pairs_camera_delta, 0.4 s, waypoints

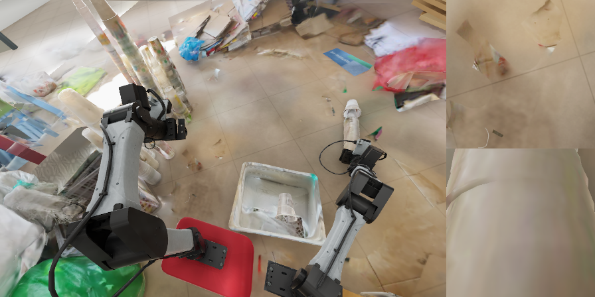R 661 21 920, 35 -36 86, 93 23 -28, 65. L -183 -54 631, 16 4 99, 98 -8 -15, 98. Camera 948, -17 -49 -86

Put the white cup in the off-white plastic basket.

R: position x=+1 y=-11 z=-7 rotation rx=-1.0 ry=+0.8 rz=+0.3 grip=-41 | L: position x=+0 y=+0 z=+0 rotation rx=+0.1 ry=+0.0 rz=+0.0 grip=+1
